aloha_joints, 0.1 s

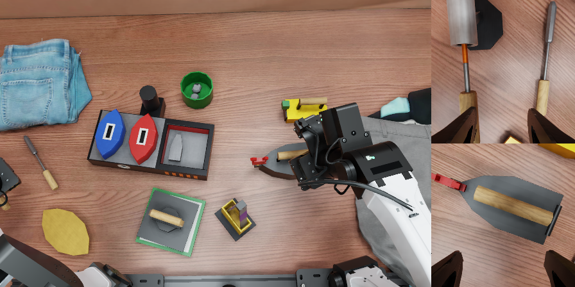R joints 14 70 55 -57 -5 -11, 247 -173 149, 30 14 -94, 43 -90 0, 67. L joints 49 87 61 -44 3 9, 231 494 117, 27 22 -94, 63 -78 0, 43. Camera 25 31 893, 34 -1 -94, -3 -100 0
[0.856, 1.521, 1.069, -0.769, 0.049, 0.150, 0.46, 0.236, 1.219, 0.958, -0.995, -0.081, -0.197, 0.72]

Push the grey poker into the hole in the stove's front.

[0.740, 1.500, 1.077, -0.736, 0.017, 0.066, 0.47, 0.236, 1.219, 0.958, -0.995, -0.081, -0.197, 0.72]
